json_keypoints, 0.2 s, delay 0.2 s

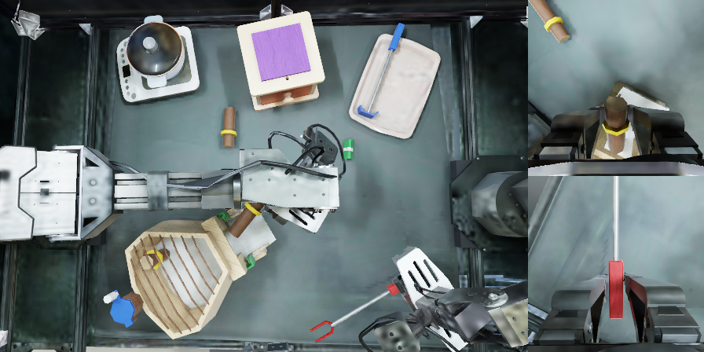R -148 -224 123, -10 16 -98, 86 51 -1, 15. L 2 31 140, -3 36 -93, -59 -76 -27, 25. Camera -1 5 702, 9 3 -100, 0 -100 -3
{"right": {"points": [-135.0, -243.2, 241.1, -162.4, -232.3, 123.5, -132.7, -214.8, 123.3]}, "left": {"points": [6.4, -11.4, 251.9, -10.8, 14.3, 133.8, 15.7, 48.5, 146.0]}}

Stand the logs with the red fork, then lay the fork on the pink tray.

{"right": {"points": [-135.0, -242.8, 244.7, -156.8, -226.4, 127.4, -139.5, -216.4, 127.3]}, "left": {"points": [-6.2, -19.2, 229.5, -15.4, 14.7, 114.3, -3.0, 29.9, 119.5]}}
